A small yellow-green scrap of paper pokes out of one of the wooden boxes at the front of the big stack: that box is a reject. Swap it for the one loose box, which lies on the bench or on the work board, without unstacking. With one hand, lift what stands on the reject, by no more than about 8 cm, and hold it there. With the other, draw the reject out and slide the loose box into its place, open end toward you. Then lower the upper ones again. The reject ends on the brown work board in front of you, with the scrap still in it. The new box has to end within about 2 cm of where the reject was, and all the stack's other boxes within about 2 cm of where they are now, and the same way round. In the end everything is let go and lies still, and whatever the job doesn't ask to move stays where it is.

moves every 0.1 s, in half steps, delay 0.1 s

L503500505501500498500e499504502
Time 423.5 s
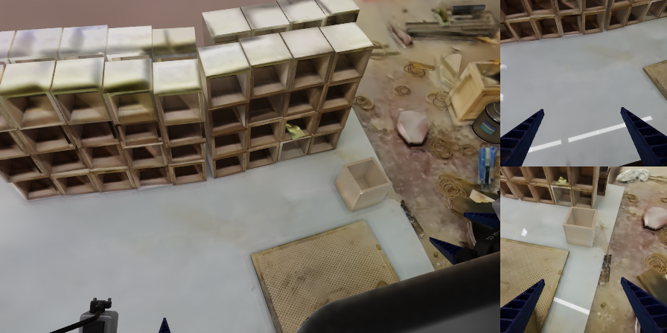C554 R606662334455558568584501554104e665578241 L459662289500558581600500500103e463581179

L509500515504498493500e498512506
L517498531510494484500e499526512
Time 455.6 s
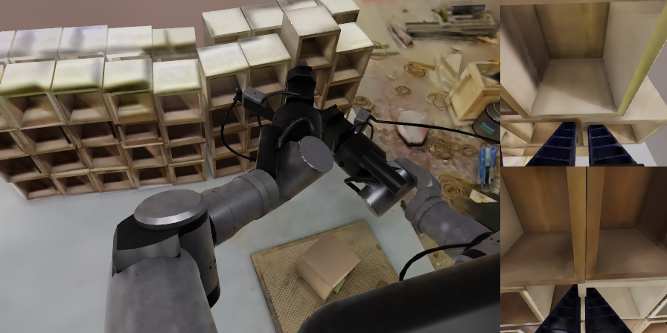C554 R536657410449504586502600497013e598619299 L534622409508500600500400500014e486598291

R501500502499500502520e510496509
R499504498
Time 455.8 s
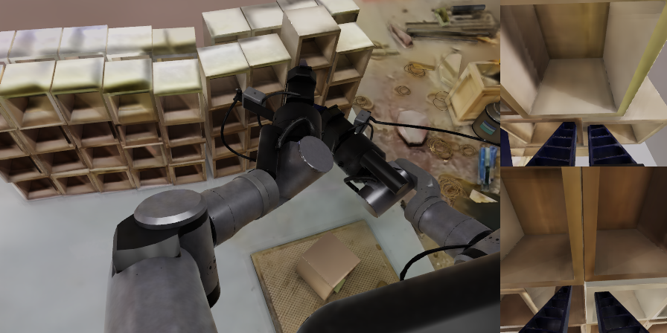C554 R537656411449503586500600497032e599619299 L534622409508500600500400500014e486598291

R499504498
hold
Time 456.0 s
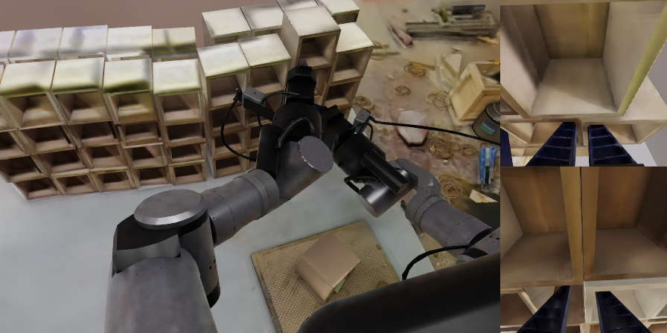C554 R536656411448503586501600497032e599619300 L534622409508500600500400500014e486598291

hold
R515500475
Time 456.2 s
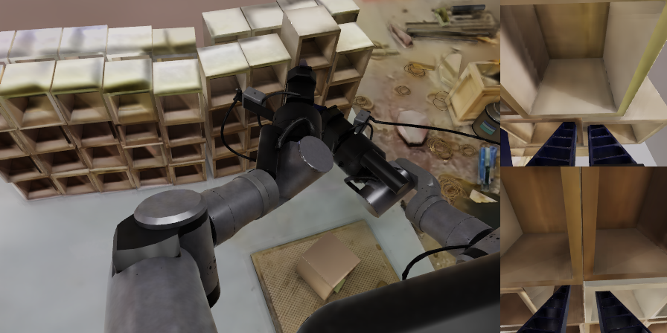C554 R537656411449503586501600497032e600619298 L534622409508500600500400500014e486598291

R527500453
R530504450
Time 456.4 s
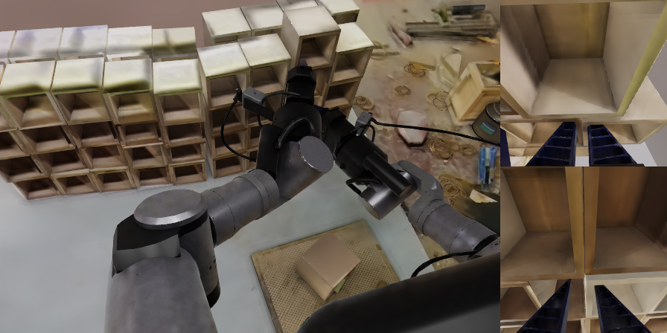C554 R539657406449503586501600496032e603621294 L534622409508500600500400500014e486598291

R520498462
R519472466
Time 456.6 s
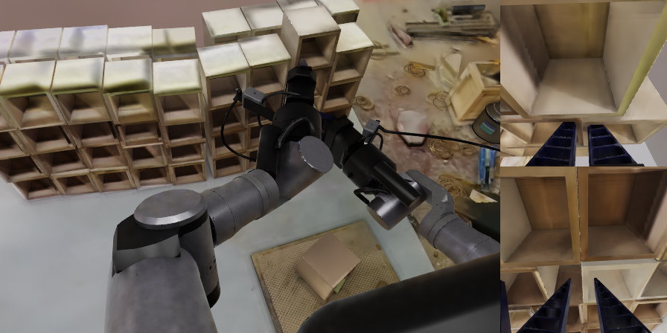C554 R542656402449503586501600497032e607623289 L534622409508500600500400500014e486598291

R522450464
R511460476
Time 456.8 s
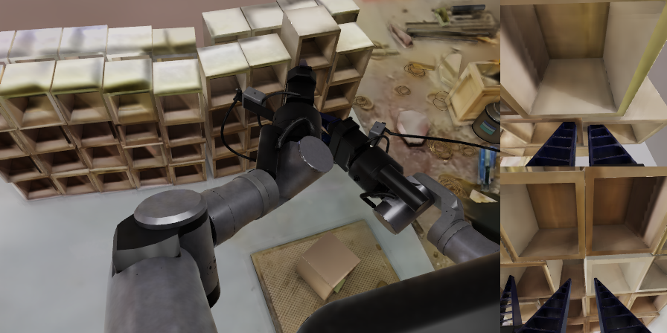C554 R544652399449504586501600496032e611624285 L534622409508500600500400500014e486598291

R499486489
R497500497
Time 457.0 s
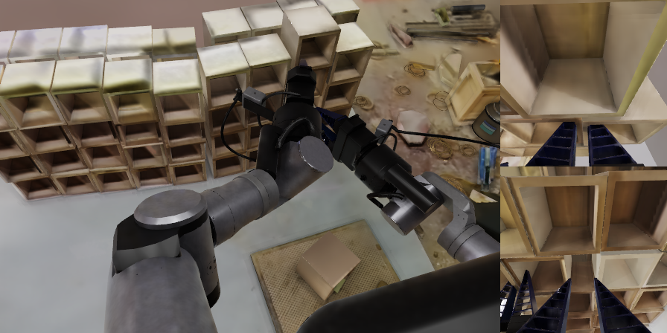C554 R544650398449503586501600497032e613625283 L534622409508500600500400500014e486598291

hold
hold
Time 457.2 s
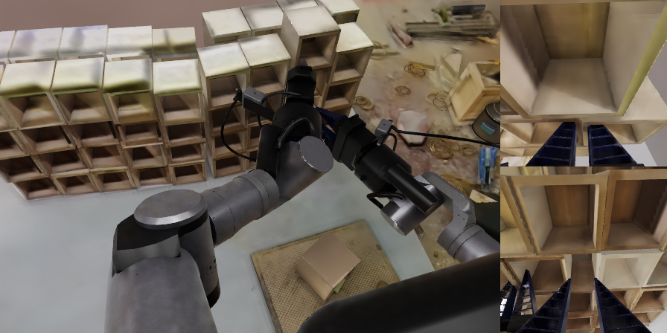C554 R544650398449503586501600497032e613625283 L534622409508500600500400500014e486598291

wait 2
R509504496 L500512500
R521508491 L500524500
R526510488 L501534498
